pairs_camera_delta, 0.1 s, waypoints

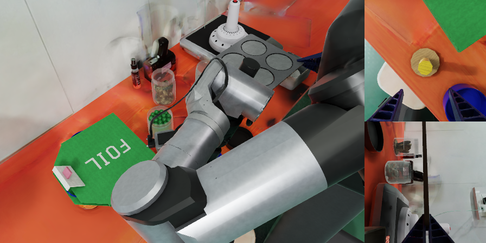R 390 -197 986, -100 -2 2, 0 -64 -77, 6. L 11 122 728, -34 64 69, -15 -76 63, 60. Camera 772, 0 -64 -77

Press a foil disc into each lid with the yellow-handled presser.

R: position x=+0 y=+0 z=+0 rotation rx=-0.2 ry=-0.3 rz=+0.2 grip=-6 | L: position x=-4 y=+6 z=+7 rotation rx=+0.2 ry=+0.1 rz=-0.2 grip=-15
